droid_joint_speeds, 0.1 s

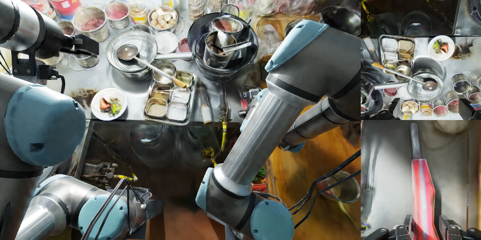R joints 62 -45 133 -189 -89 -215, 474 -321 22, 18 -8 -98, 11 -99 10, 46. L joints 72 -126 112 -103 -82 -15, 373 281 600, 46 0 -89, 1 100 1, 87. Camera 48 16 988, 38 2 -93, 3 -100 -1

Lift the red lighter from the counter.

[-0.03, -0.27, 0.16, 0.11, 0.01, -0.03, 0.94, 0.05, 0.24, -0.12, 0.09, -0.12, -0.44, 0.32]
